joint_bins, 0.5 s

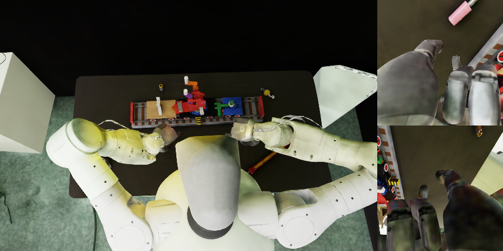R joints 132 -68 -53 133 -122 10 7, 308 -149 198, 8 -2 -100, -59 -80 -3, 26, tips -32 -79 199, -27 -109 198, -15 -76 99, 4 -80 92, 22 -87 79. L joints 123 -31 -72 120 -95 -18 -28, 344 126 79, 1 3 -100, 84 -54 -1, 28, tips -34 86 194, -32 121 194, -12 79 97, 5 80 91, 24 86 80. Camera 3 52 1301, 32 -1 -95, -7 -100 -1

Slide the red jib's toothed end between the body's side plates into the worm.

129 107 116 124 116 122 141 78 128 128 128 128 128 128 128 128 128 128 128 128 128 128 128 110 127 127 119 115 125 114 80 128 128 128 128 128 128 128 128 128 128 128 128 128 128 128
